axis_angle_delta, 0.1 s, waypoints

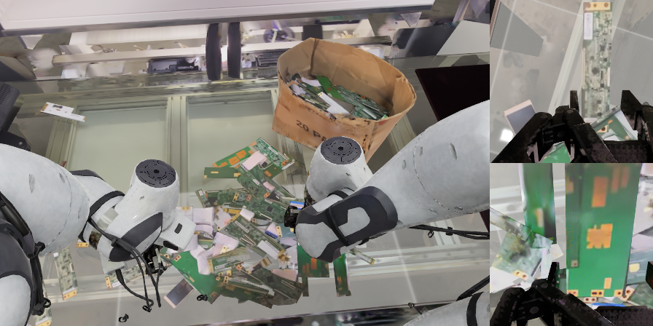R 304 -157 53, -1 0 -100, 11 99 0, 86. L 262 243 51, -9 24 -97, 95 31 -1, 47. Camera -68 42 950, 54 -5 -84, -9 -100 0

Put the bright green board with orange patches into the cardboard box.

right position: -0.1 0.0 -1.2; rotation: 0.37 -0.92 0.17 0.2; gripper: 8.6
left position: 0.0 0.0 0.0; gripper: 4.8
